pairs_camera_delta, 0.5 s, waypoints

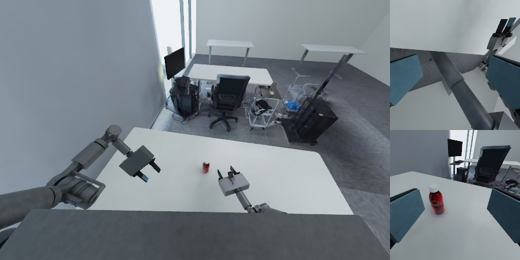R 198 266 868, -27 -49 83, 96 -21 19, 82. L -230 237 708, 63 73 25, 78 -61 -17, 82. Base. Camera 994, 1 -70 -71

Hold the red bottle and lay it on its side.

R: position x=-43 y=+42 z=+44 rotation rx=-1.5 ry=-7.0 rz=-6.6 | L: position x=+37 y=+26 z=-1 rotation rx=-16.2 ry=+5.2 rz=-1.8 | base forward=+0 left=+0 turn_left=+0.0
